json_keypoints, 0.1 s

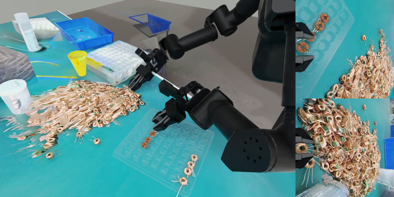R 517 -4 22, 40 71 -58, 87 -50 0, 20. L 297 198 37, 61 32 -72, 48 -87 2, 33. Camera 110 691 590, 33 -71 -63, -91 -42 0
{"right": {"points": [468.9, -89.5, 91.8, 500.1, 5.5, 22.5, 534.8, -14.3, 22.5]}, "left": {"points": [223.4, 159.3, 123.8, 310.0, 174.8, 38.0, 284.2, 221.5, 36.9]}}

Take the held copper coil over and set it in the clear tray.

{"right": {"points": [465.1, -95.7, 109.9, 500.5, -0.8, 44.1, 524.0, -14.7, 42.3]}, "left": {"points": [232.3, 170.8, 152.1, 316.6, 177.3, 62.2, 283.6, 224.4, 53.5]}}
